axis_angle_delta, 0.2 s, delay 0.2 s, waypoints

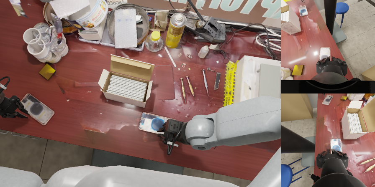R 233 -70 66, 2 37 -93, 100 -9 -1, 13. L 232 488 49, -16 -31 -94, -90 44 0, 13. Camera 123 -13 1087, 25 4 -97, 14 -99 0

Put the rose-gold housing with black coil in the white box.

right position: 0.4 0.1 2.8; rotation: 0.30 -0.69 -0.66 0.6; gripper: 1.3
left position: 0.1 0.0 0.1; rotation: 0.38 0.92 -0.13 0.1; gripper: 1.4
